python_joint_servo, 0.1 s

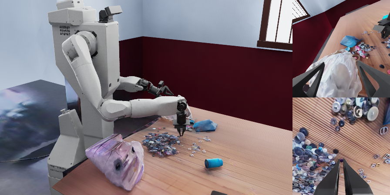R joints -35 -18 48 74 48 -21 84, 608 -35 32, 1 10 -100, 96 26 4, 10. L joints -31 15 -2 -127 -6 26 -1, 447 244 160, 94 -1 -35, -13 -94 -31, 89. Camera 966 -1655 880, -32 88 -34, 94 34 0
right.servo_j([-0.611, -0.310, 0.839, 1.290, 0.838, -0.369, 1.468])
right.gripper.move(0.010)
left.servo_j([-0.540, 0.268, -0.032, -2.211, -0.106, 0.459, -0.024])
left.gripper.move(0.089)

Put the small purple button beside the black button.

right.servo_j([-0.615, -0.316, 0.836, 1.299, 0.840, -0.372, 1.474])
right.gripper.move(0.004)
